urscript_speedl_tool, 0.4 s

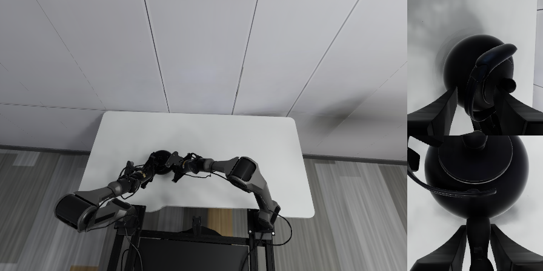R -126 1041 398, -49 84 23, 44 1 90, 29. L -229 998 384, 26 76 60, 32 -65 69, 46. Camera 1092, 1 87 50, 100 -2 0

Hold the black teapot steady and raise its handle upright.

speedl(in_tool([0.001, 0.001, 0.000, 0.00, 0.00, 0.00]), a=5) # right
rq_move(232) # right
speedl(in_tool([0.000, 0.040, -0.022, -0.16, -0.01, 0.00]), a=5) # left
rq_move(152) # left
